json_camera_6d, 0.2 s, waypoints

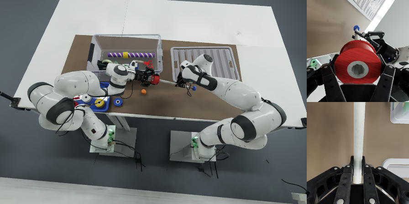R 178 -135 1188, -41 37 84, -5 -92 38, 17. L 20 -161 1113, 91 15 38, 34 -79 -51, 69. Camera 1171, 1 -39 -92
{"right": {"position": [0.178, -0.135, 1.188], "rotation": [-0.912, -0.116, -0.395, -0.048, -0.923, 0.381], "gripper": 0.017}, "left": {"position": [0.020, -0.161, 1.113], "rotation": [-0.224, -0.592, 0.774, 0.339, -0.792, -0.508], "gripper": 0.069}}

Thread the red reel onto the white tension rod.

{"right": {"position": [0.179, -0.135, 1.188], "rotation": [-0.912, -0.117, -0.394, -0.046, -0.923, 0.382], "gripper": 0.000}, "left": {"position": [0.053, -0.159, 1.132], "rotation": [-0.218, -0.606, 0.765, 0.361, -0.778, -0.514], "gripper": 0.030}}
